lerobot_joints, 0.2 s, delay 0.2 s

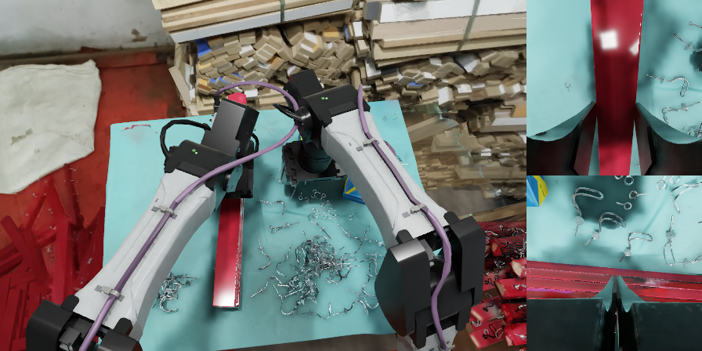R joints 15 126 112 -74 -3 104, 416 -78 86, 1 5 -100, -100 -1 -1, 0. L joints -27 116 97 -47 -8 -18, 410 34 94, 42 -6 -91, -13 -99 0, 39. Camera 148 -5 764, 38 -3 -92, -10 -99 -1
{"right_j1.pos": 14.5, "right_j2.pos": 125.6, "right_j3.pos": 111.5, "right_j4.pos": -74.4, "right_j5.pos": -2.7, "right_j6.pos": 104.3, "right_grip.pos": 0, "left_j1.pos": -27.3, "left_j2.pos": 116.0, "left_j3.pos": 97.1, "left_j4.pos": -47.5, "left_j5.pos": -7.9, "left_j6.pos": -18.1, "left_grip.pos": 44}

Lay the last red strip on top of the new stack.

{"right_j1.pos": 14.6, "right_j2.pos": 125.4, "right_j3.pos": 111.8, "right_j4.pos": -74.5, "right_j5.pos": -2.6, "right_j6.pos": 104.0, "right_grip.pos": 0, "left_j1.pos": -27.0, "left_j2.pos": 116.4, "left_j3.pos": 97.6, "left_j4.pos": -47.7, "left_j5.pos": -7.7, "left_j6.pos": -17.9, "left_grip.pos": 74}
